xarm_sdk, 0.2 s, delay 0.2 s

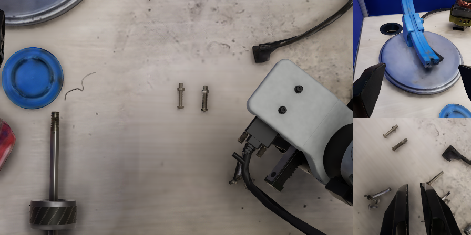R 205 -64 41, 27 49 -83, 80 -59 -9, 11. L 286 224 92, 93 -21 -31, -22 -98 2, 82. Camera 172 -2 694, 5 4 -100, 5 -100 -4
right.set_servo_cartesian([205.4, -63.5, 41.1, -174.1, -33.4, 50.5])
right.set_gripper_position(114)
left.set_servo_cartesian([285.9, 223.6, 91.7, 176.2, -71.7, -9.1])
left.set_gripper_position(850)

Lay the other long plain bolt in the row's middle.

right.set_servo_cartesian([189.2, -53.8, 40.3, -179.7, -23.2, 100.4])
right.set_gripper_position(113)
left.set_servo_cartesian([285.9, 223.4, 91.9, 176.1, -71.8, -9.0])
